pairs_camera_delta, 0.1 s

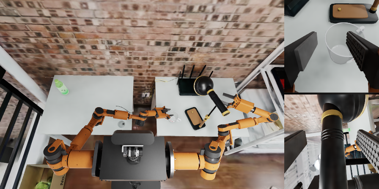R 533 21 1141, -89 -38 27, 0 58 82, 71. L 240 153 1423, 71 6 70, 36 82 -44, 46. Camera 1449, 2 -47 -88

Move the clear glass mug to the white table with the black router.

R: position x=+0 y=+0 z=+0 grip=+1 | L: position x=-13 y=-10 z=-22 rotation rx=+0.6 ry=+0.4 rz=-0.1 grip=+2
